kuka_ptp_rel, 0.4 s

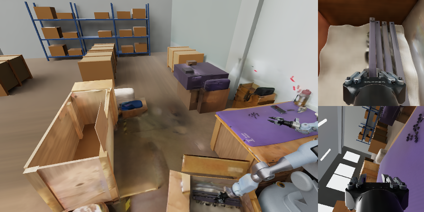R joints -155 -27 95 112 152 18 -20, 569 -71 763, 75 66 -6, 17 -28 -95, 44. L joints 45 -36 60 -47 -154 -20 -10, 178 675 161, 18 48 -86, 93 -36 0, 22. Camera -421 1371 1718, 83 -18 -53, -22 -98 0

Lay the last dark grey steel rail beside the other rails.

R: GRIP(45.3)
L: PTP_REL {A1 2.10, A2 -1.43, A3 -4.79, A4 2.13, A5 3.13, A6 1.19, A7 -0.80}
L: GRIP(0.0)
